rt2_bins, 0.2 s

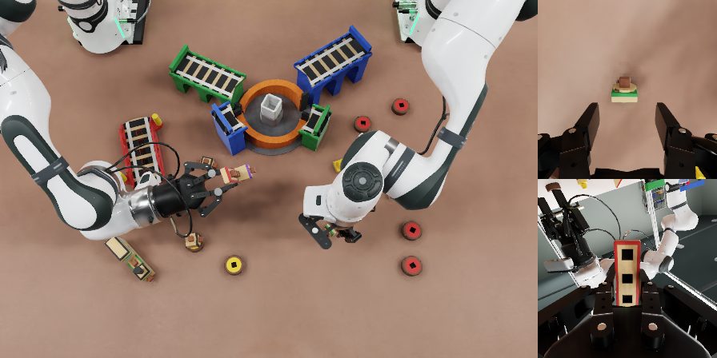R 561 -80 215, -29 95 13, -90 -32 29, 31. L 637 171 71, -2 -1 -100, -78 -62 2, 57. Camera 859 22 1059, -33 -1 -94, 0 100 -1

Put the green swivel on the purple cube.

0 128 128 128 128 128 128 255 128 128 128 129 127 128 89
